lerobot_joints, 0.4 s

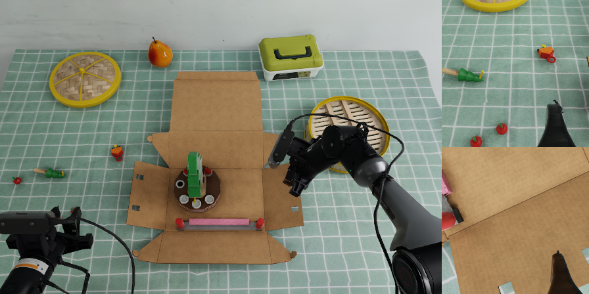R joints 13 96 -67 15 57 -59, 325 -174 102, 11 25 -96, 90 -43 -1, 34. L joints 1 24 -25 -1 35 2, 200 298 204, 85 0 -52, 0 -100 0, 35. Camera 0 -3 851, 47 0 -88, 0 -100 0
{"right_j1.pos": 12.6, "right_j2.pos": 95.8, "right_j3.pos": -67.4, "right_j4.pos": 14.9, "right_j5.pos": 57.1, "right_j6.pos": -58.6, "right_grip.pos": 34, "left_j1.pos": 1.0, "left_j2.pos": 24.0, "left_j3.pos": -25.0, "left_j4.pos": -1.4, "left_j5.pos": 35.2, "left_j6.pos": 1.9, "left_grip.pos": 35}

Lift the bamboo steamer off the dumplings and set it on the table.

{"right_j1.pos": 4.4, "right_j2.pos": 99.0, "right_j3.pos": -73.6, "right_j4.pos": 12.7, "right_j5.pos": 60.9, "right_j6.pos": -56.3, "right_grip.pos": 33, "left_j1.pos": 1.0, "left_j2.pos": 24.0, "left_j3.pos": -25.0, "left_j4.pos": -1.4, "left_j5.pos": 35.2, "left_j6.pos": 1.9, "left_grip.pos": 36}
